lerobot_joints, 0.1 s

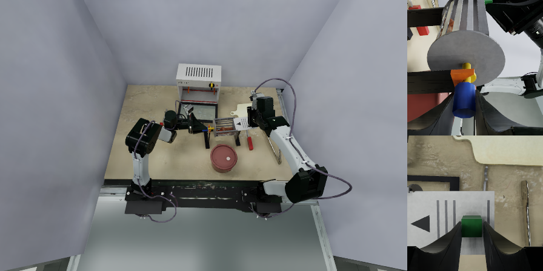R joints 14 75 65 -35 6 1, 348 -240 209, 71 7 -71, 14 -99 5, 22. L joints -21 117 49 69 63 -84, 322 1 158, 11 -99 0, -11 -1 99, 23. Camera -156 20 979, 47 -1 -88, 1 -100 2
{"right_j1.pos": 14.2, "right_j2.pos": 75.2, "right_j3.pos": 65.3, "right_j4.pos": -34.8, "right_j5.pos": 6.2, "right_j6.pos": 1.3, "right_grip.pos": 25, "left_j1.pos": -21.1, "left_j2.pos": 117.4, "left_j3.pos": 49.1, "left_j4.pos": 68.7, "left_j5.pos": 62.6, "left_j6.pos": -83.6, "left_grip.pos": 26}

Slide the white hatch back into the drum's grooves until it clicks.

{"right_j1.pos": 17.1, "right_j2.pos": 75.9, "right_j3.pos": 65.6, "right_j4.pos": -34.9, "right_j5.pos": 7.5, "right_j6.pos": 4.6, "right_grip.pos": 0, "left_j1.pos": -21.1, "left_j2.pos": 117.4, "left_j3.pos": 49.1, "left_j4.pos": 68.8, "left_j5.pos": 62.7, "left_j6.pos": -83.5, "left_grip.pos": 0}
